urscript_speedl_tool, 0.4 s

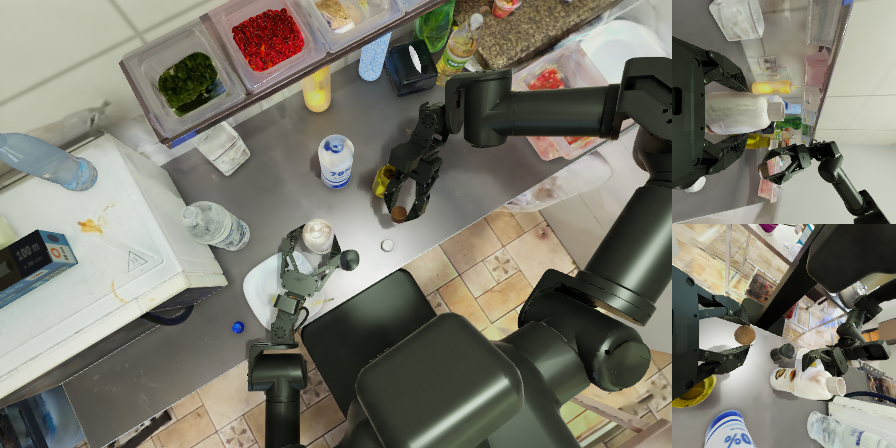R 154 831 161, -20 74 -64, -76 30 58, 38. L -35 836 129, 33 3 94, 94 0 -33, 74. Camera 1006, 0 99 16, 100 0 0

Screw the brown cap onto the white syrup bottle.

speedl(in_tool([0.259, 0.113, -0.040, 0.05, -0.35, -0.67]), a=5) # right
rq_move(185) # right
speedl(in_tool([0.000, 0.000, 0.000, 0.00, 0.00, 0.00]), a=5) # left
rq_move(87) # left
